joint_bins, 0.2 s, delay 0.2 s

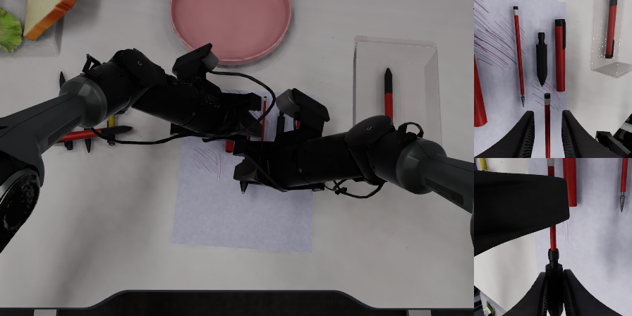R joints 29 109 -52 78 33 -33, 296 -19 70, 13 68 -72, -7 -72 -69, 12. L joints -23 123 -78 -62 45 22, 362 -21 73, 2 -70 -72, -7 -72 69, 22. Camera -2 -4 864, 37 0 -93, 1 -100 0

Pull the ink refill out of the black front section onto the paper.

128 128 128 128 128 128 0 128 128 128 128 128 128 56
